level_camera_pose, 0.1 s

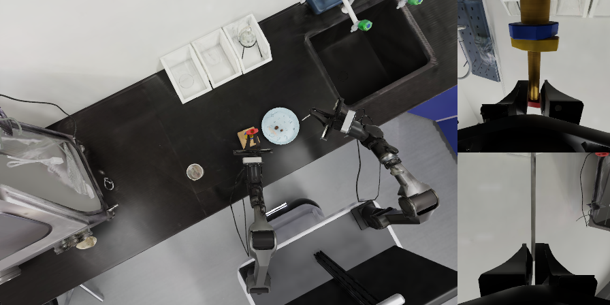R 311 897 233, -91 -1 41, -41 -1 -91, 2. L 99 1056 172, -5 -15 99, -100 0 -5, 14. Camera 1237, 0 100 9, 100 0 0
R578724308409499541459499409002 L525764293495485599400500495014

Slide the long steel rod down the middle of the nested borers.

R578724308409499541459499409000 L525766293495485599400500495000
